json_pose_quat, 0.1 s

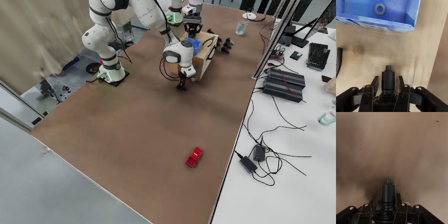R 531 -393 27, 0 0 -100, 24 -97 0, 41. L 434 -57 231, 0 0 -100, -97 -23 0, 42. Camera 845 -1142 858, -29 49 -82, 87 49 -2
{"right": {"position": [0.531, -0.393, 0.027], "rotation": [0.000, -0.993, -0.121, 0.000], "gripper": 0.041}, "left": {"position": [0.434, -0.057, 0.231], "rotation": [0.001, -0.783, 0.622, -0.001], "gripper": 0.042}}

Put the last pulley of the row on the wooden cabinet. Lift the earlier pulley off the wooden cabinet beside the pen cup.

{"right": {"position": [0.536, -0.393, 0.021], "rotation": [-0.002, -0.993, -0.119, -0.002], "gripper": 0.038}, "left": {"position": [0.435, -0.055, 0.228], "rotation": [0.000, -0.783, 0.622, 0.003], "gripper": 0.038}}
